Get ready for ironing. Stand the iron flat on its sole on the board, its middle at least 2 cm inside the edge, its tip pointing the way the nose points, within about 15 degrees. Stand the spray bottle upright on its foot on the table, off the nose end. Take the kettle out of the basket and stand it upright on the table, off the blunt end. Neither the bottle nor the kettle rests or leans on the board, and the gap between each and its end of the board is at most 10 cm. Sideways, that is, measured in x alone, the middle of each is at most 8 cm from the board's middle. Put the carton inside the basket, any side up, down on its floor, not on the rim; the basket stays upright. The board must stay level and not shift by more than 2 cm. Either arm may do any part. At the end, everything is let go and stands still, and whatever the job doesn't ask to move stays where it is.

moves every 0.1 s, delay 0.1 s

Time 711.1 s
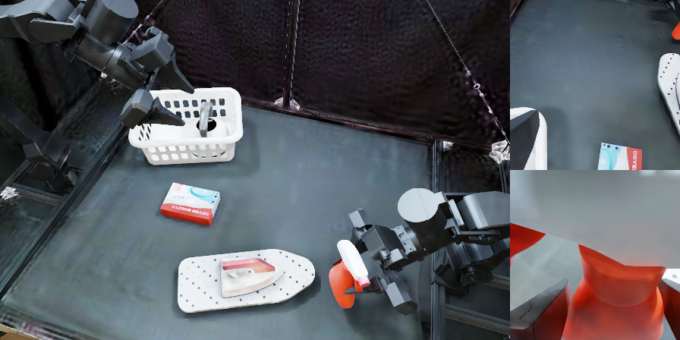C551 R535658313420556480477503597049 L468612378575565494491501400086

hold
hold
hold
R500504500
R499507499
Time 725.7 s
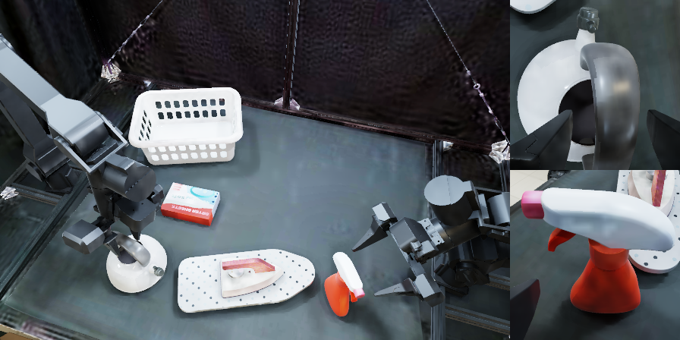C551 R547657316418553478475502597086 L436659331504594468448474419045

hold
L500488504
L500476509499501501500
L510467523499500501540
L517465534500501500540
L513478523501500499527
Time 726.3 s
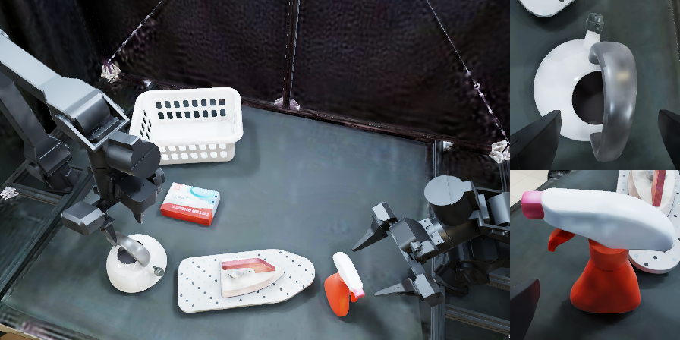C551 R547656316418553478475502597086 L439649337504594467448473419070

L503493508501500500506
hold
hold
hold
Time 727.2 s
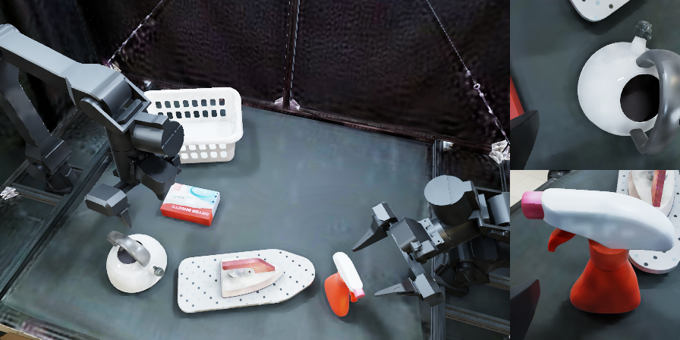C551 R547656316418553478475502597086 L448652348504597476455480413086

L536554571521482506500
L520538552515488505500
L508516523506495502500
L502503504
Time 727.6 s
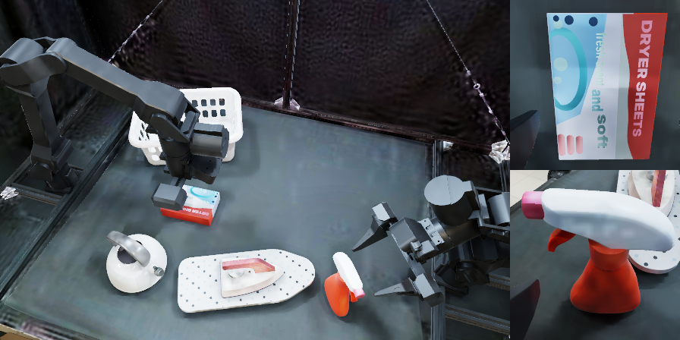C551 R547656316418553478475502597086 L460670371501600501474501403086

hold
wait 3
L499506499
L500512498
L500516498
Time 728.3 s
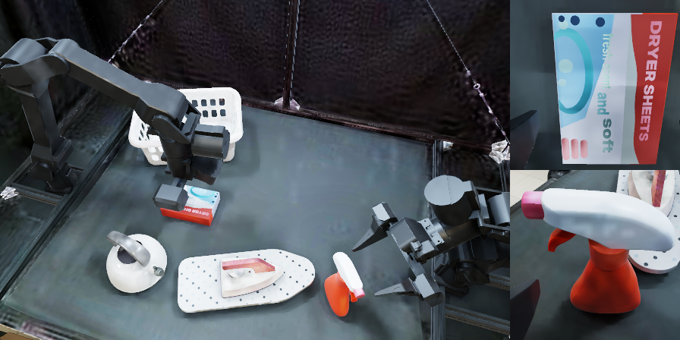C551 R547656316418553478475502597086 L460672371501600501474501403086

L501515498
L500511498
L500511499
L500512499
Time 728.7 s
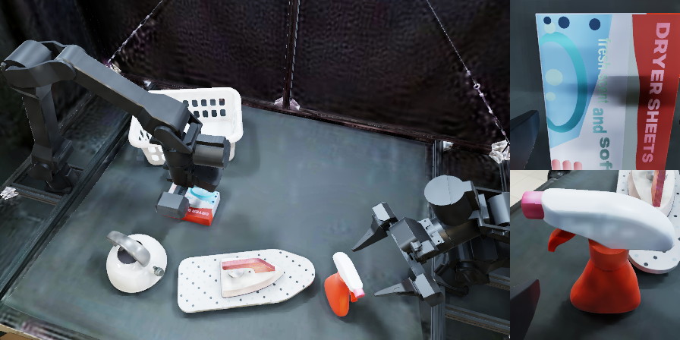C551 R547656316418553478475502597086 L460677371501600501474501404086

L499511500
L500507500
L501507500
L500505500500500500481
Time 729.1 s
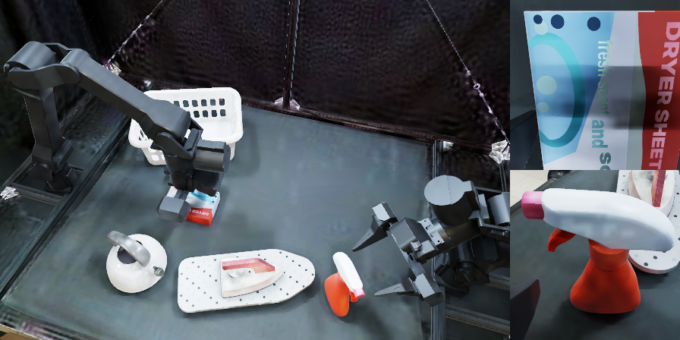C551 R547656316418553478475502597086 L460681371501600501474501404086

L499503500500501501481
L501500500500500500492
hold
hold
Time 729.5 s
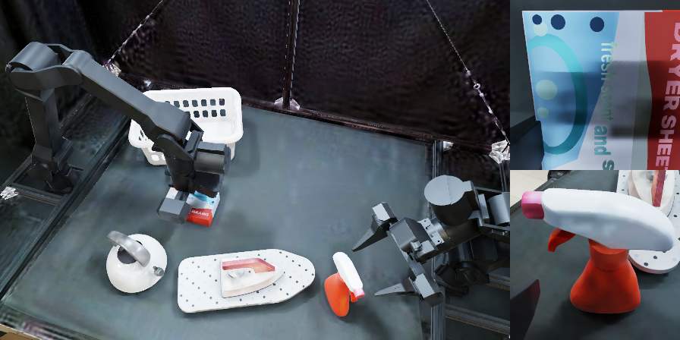C551 R547656316418553478475502597086 L460681371501600501474501404071

hold
L499490501500499500507
L499478500
L500464499500492500500
L500455499500485500500
L500451500499481500500
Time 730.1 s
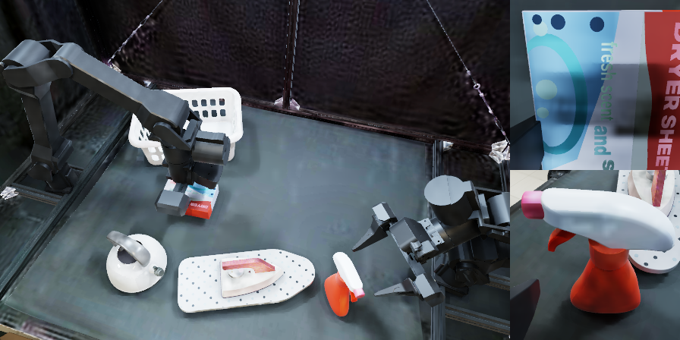C551 R547657316418553478475502597086 L460672371500600501480501402071

L499451500499481500500
L499452500500482500500
L499451500500482500500
L500471500500489499500
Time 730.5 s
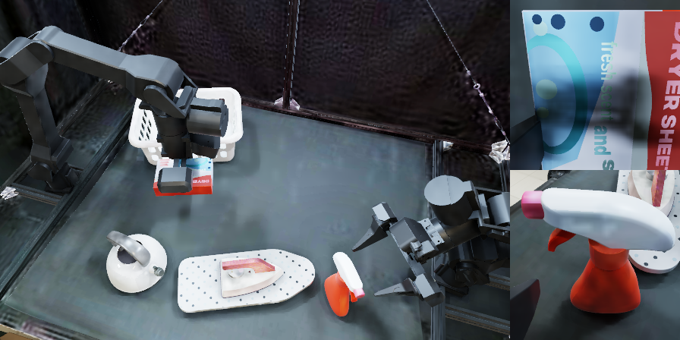C551 R547657316418553478475502597086 L460652371500600501506501400071

L500490500500496499500
hold
hold
hold
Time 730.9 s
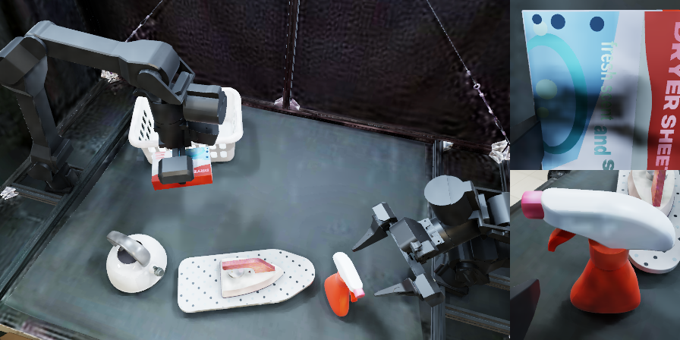C551 R547657316418553478475502597086 L460647371500600501513501401071

L501500503500497500500
L502500513499489500500
L504499527499478500500
L505500540499468500500
L504500548498461500500
L501500555498455500500
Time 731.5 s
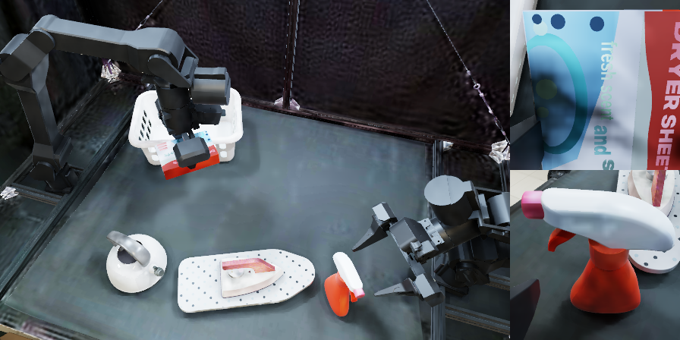C551 R547657316418553478475502597086 L462647383500600501545501411071

L497499559498452500500
L493499560498452500500
L489499557498453500500
L487500551499457500500
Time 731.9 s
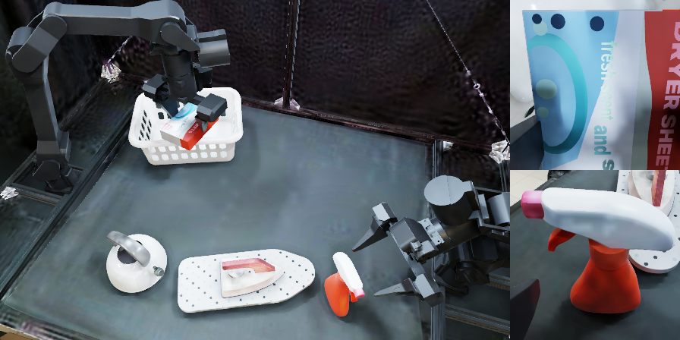C551 R547657316418553478475502597086 L461647403500600499586500449071

L486500542499464499500
L488499532499473499500
L492500519499484500500
L497500508499493500500
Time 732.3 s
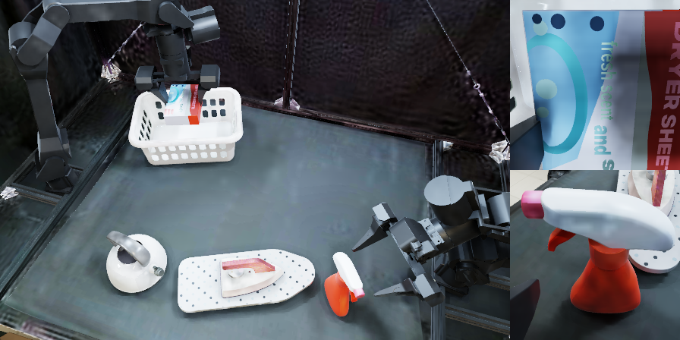C551 R547657316418553478475502597086 L455647421501600499600499501071

hold
hold
hold
hold
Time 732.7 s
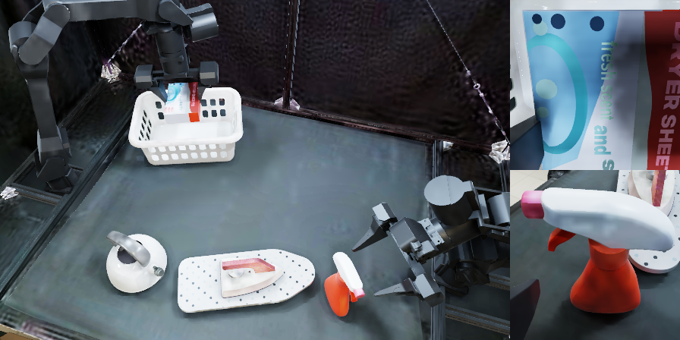C551 R547657316418553478475502597086 L455647422501600498600499504071

L500506500
L500512499
L500515500
L501515500
L501515500
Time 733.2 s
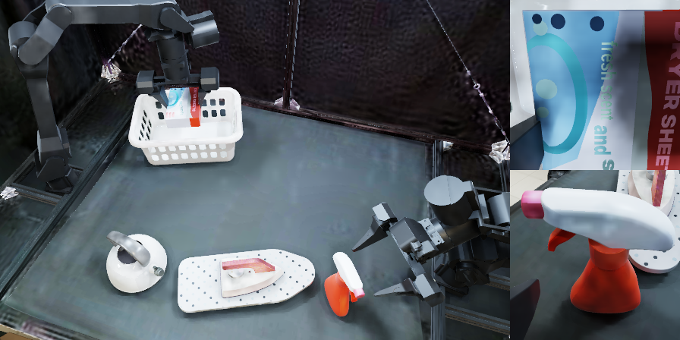C551 R547657316418553478475502597086 L455651422501600498600499504071

L500515500
L500515500
L500512500
L500512500
